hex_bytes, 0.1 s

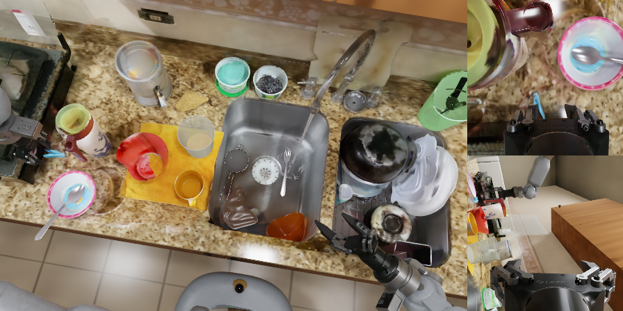R 212 772 125, -76 -28 58, 34 -94 0, 101. L -547 936 332, -4 100 -1, -21 -2 -98, 47. Camera 1265, 0 94 33, 100 0 0

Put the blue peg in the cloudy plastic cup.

8008008008008008000007C37B58217FA82581786D
